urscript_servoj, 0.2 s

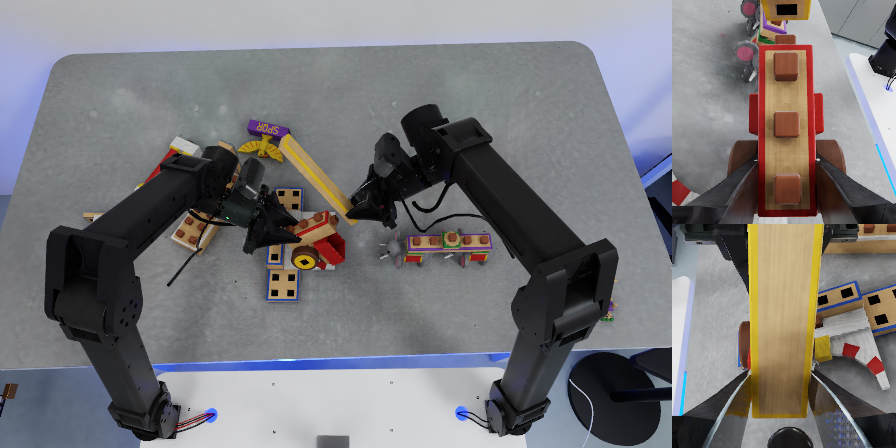R joints 21 110 96 -63 -53 -47, 332 -37 178, -17 80 -58, 91 -9 -40, 31. L joints -12 113 80 -56 65 66, 315 66 118, -23 -88 -42, -92 5 38, 31. Camera 5 -8 847, 41 0 -91, -1 -100 0
servoj([0.3710, 1.9200, 1.6818, -1.1042, -0.9253, -0.8259]) # right
rq_move(165) # right
servoj([-0.2110, 1.9715, 1.3930, -0.9810, 1.1288, 1.1524]) # left
rq_move(165) # left

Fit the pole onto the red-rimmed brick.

servoj([0.3726, 1.9185, 1.6880, -1.1116, -0.9527, -0.8291]) # right
rq_move(255) # right
servoj([-0.2113, 1.9813, 1.4012, -1.0078, 1.1725, 1.1537]) # left
rq_move(255) # left
